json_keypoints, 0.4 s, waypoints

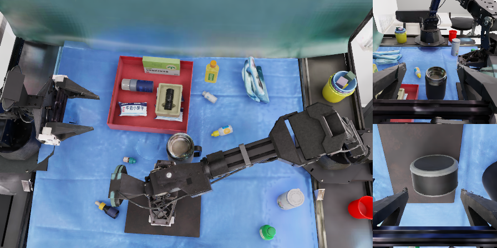R -163 20 108, 0 -1 -100, 100 -3 0, 69. L -9 186 301, -3 -100 -6, -100 3 -1, 69. Camera -272 -29 942, 35 0 -94, 3 -100 1
{"right": {"points": [-163.9, 20.6, 228.0, -208.0, 21.5, 107.8, -118.9, 18.5, 108.2]}, "left": {"points": [-5.9, 305.2, 308.3, -53.6, 186.7, 300.5, 35.1, 184.3, 301.3]}}

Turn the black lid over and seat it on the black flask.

{"right": {"points": [-163.5, 24.8, 215.5, -207.7, 24.4, 95.3, -118.3, 24.4, 95.6]}, "left": {"points": [-5.9, 305.2, 308.5, -53.5, 186.7, 300.9, 35.2, 184.2, 301.5]}}
